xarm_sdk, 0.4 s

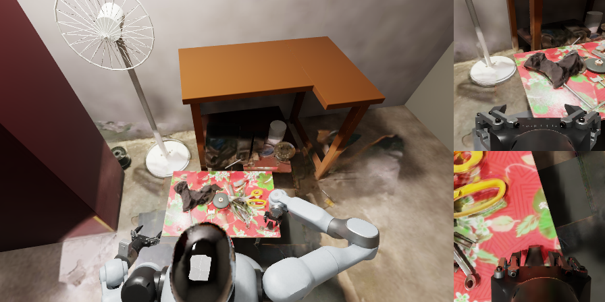R 378 -287 16, 1 0 -100, -30 -95 0, 49. L 301 329 134, 80 -19 -57, -25 -97 -2, 102. Camera -117 -50 1281, 63 1 -78, 1 -100 0
right.set_servo_cartesian([378.1, -286.9, 16.1, 179.9, -0.4, -17.7])
right.set_gripper_position(408)
left.set_servo_cartesian([301.1, 328.9, 133.9, -178.0, -54.9, -16.2])
left.set_gripper_position(850)

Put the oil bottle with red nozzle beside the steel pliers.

right.set_servo_cartesian([378.7, -285.7, 34.4, 179.8, -0.2, -17.8])
right.set_gripper_position(416)
